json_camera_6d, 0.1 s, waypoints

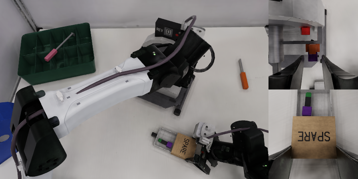R 188 197 661, -74 0 67, 40 -80 44, 72. L 137 -46 621, 36 -22 91, 90 36 -27, 30. Camera 703, -5 -50 -86
{"right": {"position": [0.188, 0.197, 0.661], "rotation": [-0.534, -0.596, -0.600, 0.400, -0.803, 0.441], "gripper": 0.072}, "left": {"position": [0.137, -0.046, 0.621], "rotation": [0.266, -0.909, -0.321, 0.895, 0.357, -0.267], "gripper": 0.030}}

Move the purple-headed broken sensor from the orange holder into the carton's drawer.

{"right": {"position": [0.188, 0.197, 0.661], "rotation": [-0.531, -0.602, -0.596, 0.409, -0.799, 0.441], "gripper": 0.060}, "left": {"position": [0.136, -0.042, 0.628], "rotation": [0.268, -0.911, -0.313, 0.895, 0.355, -0.269], "gripper": 0.030}}
